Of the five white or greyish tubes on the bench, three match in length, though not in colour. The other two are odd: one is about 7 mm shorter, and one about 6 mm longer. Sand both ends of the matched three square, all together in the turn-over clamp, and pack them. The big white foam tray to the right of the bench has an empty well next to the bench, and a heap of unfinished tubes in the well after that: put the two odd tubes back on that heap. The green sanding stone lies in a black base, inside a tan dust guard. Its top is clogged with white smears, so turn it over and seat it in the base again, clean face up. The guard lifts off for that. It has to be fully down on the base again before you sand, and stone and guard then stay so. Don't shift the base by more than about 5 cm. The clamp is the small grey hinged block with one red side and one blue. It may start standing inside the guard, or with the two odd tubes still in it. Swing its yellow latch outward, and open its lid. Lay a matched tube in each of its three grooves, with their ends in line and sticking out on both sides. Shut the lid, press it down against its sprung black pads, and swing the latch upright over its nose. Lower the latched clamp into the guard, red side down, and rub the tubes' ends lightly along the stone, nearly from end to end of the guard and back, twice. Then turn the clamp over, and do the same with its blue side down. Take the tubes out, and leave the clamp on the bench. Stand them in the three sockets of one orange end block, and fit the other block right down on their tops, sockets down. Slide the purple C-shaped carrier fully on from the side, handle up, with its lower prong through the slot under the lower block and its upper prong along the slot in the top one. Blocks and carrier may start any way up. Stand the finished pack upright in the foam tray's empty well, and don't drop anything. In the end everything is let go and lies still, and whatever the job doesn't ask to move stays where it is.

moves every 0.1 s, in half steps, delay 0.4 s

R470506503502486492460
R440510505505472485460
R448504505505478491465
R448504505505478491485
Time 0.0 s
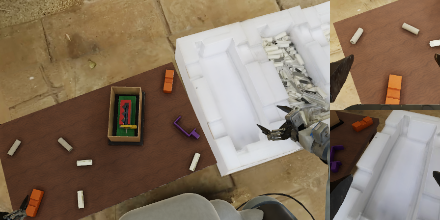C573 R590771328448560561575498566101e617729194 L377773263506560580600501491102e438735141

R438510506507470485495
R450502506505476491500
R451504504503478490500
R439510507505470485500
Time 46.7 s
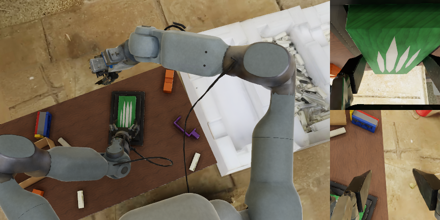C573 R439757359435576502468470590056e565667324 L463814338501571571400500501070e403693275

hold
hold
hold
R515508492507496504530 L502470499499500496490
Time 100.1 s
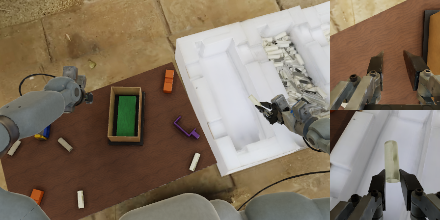C573 R594791345458572556580500560019e644667250 L427793350500597526600500498027e406654272

R576500525501512498490
R573504522500512500490
R572508524500512500490
R572512524501512498490
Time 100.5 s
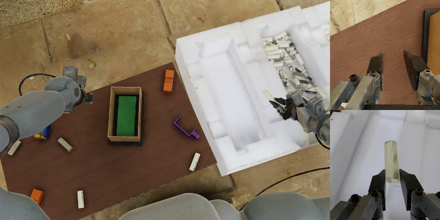C573 R607791350462572559584500554019e644665251 L427793350500597526600500498027e406654272

R568522523501512498490
R565534521500510500490
R561540518500510500490
R560548516501510498490
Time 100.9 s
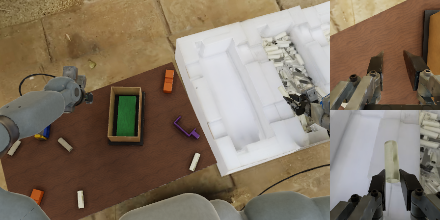C573 R621792354468572562589500546019e644667252 L427793350500597526600500498027e406654272

R552556514501508498490
R545560511498508499490
R547560512498508499490
R547558512501506498490
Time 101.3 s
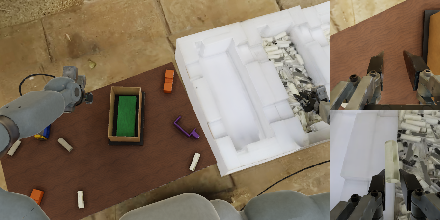C573 R633799358472571564592500540019e643673257 L427793350500597526600500498027e406654272

R545556509501506498490
R532536505
R527528506501504498490
R523526507
